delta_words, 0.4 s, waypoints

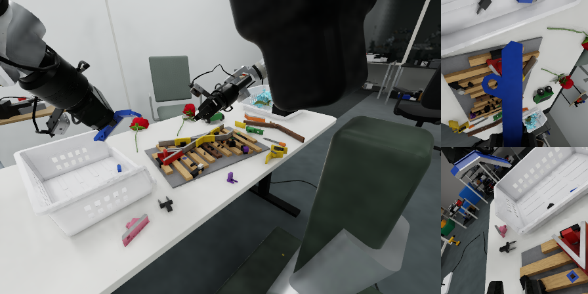R -81 268 729, -63 26 -73, -47 61 63, 20. L -297 194 519, 19 75 63, -60 -42 68, 15. Camera 447, 0 48 88, 100 0 0

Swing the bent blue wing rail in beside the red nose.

R right 2 up 2 tipnear 2 cw 1 tipright 1 open 1 L right 6 up 6 away 4 tipaway 1 ccw 3 tipright 4 close 15
